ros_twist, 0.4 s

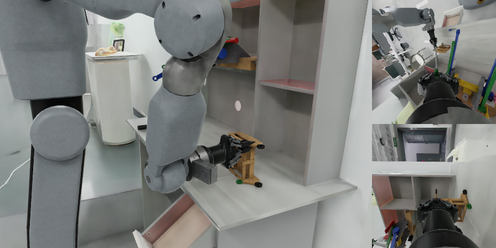R 507 -254 124, 98 19 1, 2 0 -100, 6. L 472 -26 427, 45 -59 -67, 14 79 -60, 15. Camera 25 -881 410, 38 88 -28, 92 -40 0

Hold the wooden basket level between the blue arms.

right_twist: {linear: {x: 0.001, y: 0.001, z: 0.002}, angular: {x: 0.01, y: -0.03, z: 0.01}}
right_gripper: {position: 0.018}
left_twist: {linear: {x: 0.000, y: 0.000, z: 0.000}, angular: {x: 0.00, y: 0.00, z: 0.00}}
left_gripper: {position: 0.000}
